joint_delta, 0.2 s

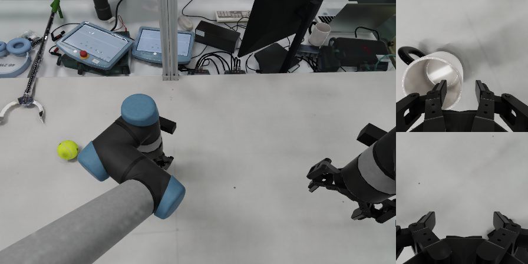R joints -203 -117 116 -89 -91 17, 326 -327 315, -2 -1 -100, -64 -76 2, 85. L joints -220 -69 106 -127 -90 -14, 518 71 93, 0 0 -100, -44 -90 0, 43. Camera 192 -18 827, 51 -6 -86, -5 -100 4

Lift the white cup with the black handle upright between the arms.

L499525517459500499499
